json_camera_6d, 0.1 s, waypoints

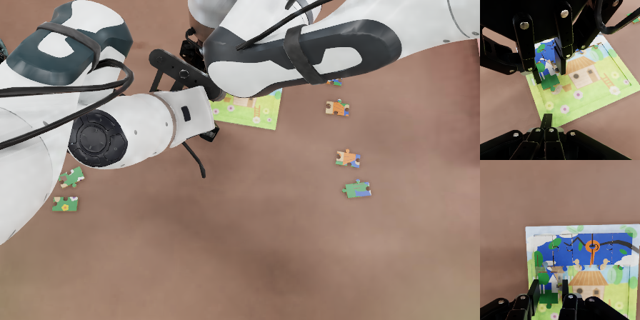R -36 -147 937, -5 33 94, 98 18 -2, 30. L -74 -87 925, 27 -18 95, 83 54 -13, 0. Camera 866, 1 -33 -94
{"right": {"position": [-0.036, -0.147, 0.937], "rotation": [0.179, -0.926, 0.332, 0.983, 0.184, -0.017], "gripper": 0.030}, "left": {"position": [-0.074, -0.087, 0.925], "rotation": [0.483, -0.824, -0.296, 0.833, 0.537, -0.133], "gripper": 0.000}}

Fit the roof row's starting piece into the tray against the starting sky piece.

{"right": {"position": [-0.039, -0.147, 0.942], "rotation": [0.171, -0.929, 0.328, 0.984, 0.178, -0.011], "gripper": 0.020}, "left": {"position": [-0.074, -0.086, 0.925], "rotation": [0.483, -0.825, -0.294, 0.833, 0.536, -0.134], "gripper": 0.000}}
